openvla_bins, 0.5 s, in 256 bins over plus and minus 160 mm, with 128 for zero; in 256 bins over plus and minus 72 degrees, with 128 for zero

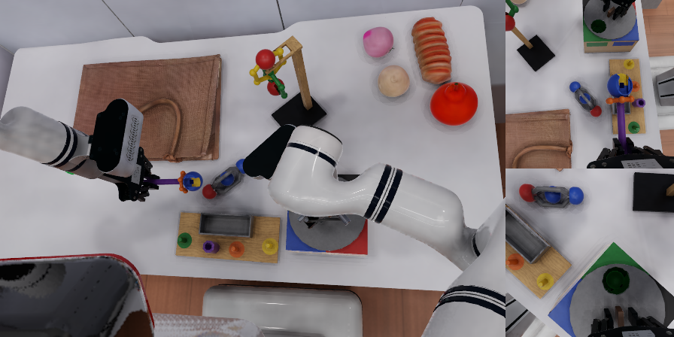R 134 77 726, 22 25 94, 74 -67 0, 27. L -178 23 698, 37 25 89, -6 97 -25, 9. Camera 831, -22 -25 -94

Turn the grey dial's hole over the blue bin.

128 128 129 128 128 129 0 128 128 128 128 128 128 0
